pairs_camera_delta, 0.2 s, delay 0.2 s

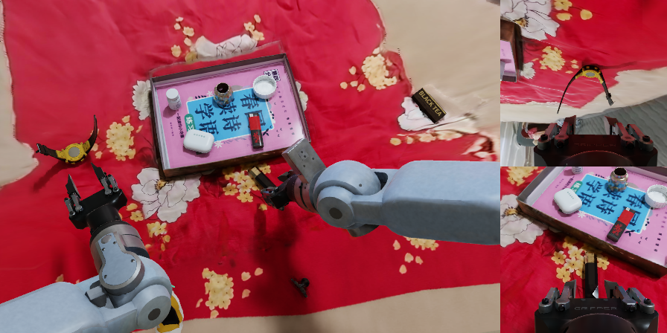R 42 37 1049, -33 -1 94, 76 -59 26, 42. L -293 11 935, -47 -55 69, -85 48 -20, 41. Camera 1030, 0 -37 -93

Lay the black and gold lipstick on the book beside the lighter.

R: position x=-7 y=-2 z=+28 rotation rx=+0.5 ry=+0.5 rz=+0.0 grip=-37 | L: position x=+0 y=+0 z=+0 grip=+1
